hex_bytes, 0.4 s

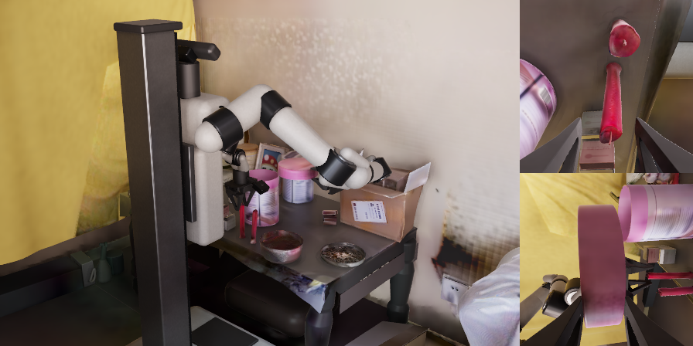R 178 647 1769, -70 13 70, 9 99 -9, 32. L -63 788 1837, 1 100 1, -64 2 -77, 44. Camera 905, 0 34 94, 100 0 0

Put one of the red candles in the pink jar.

800800800800800800FFF8047F981C7F97F680AFFF
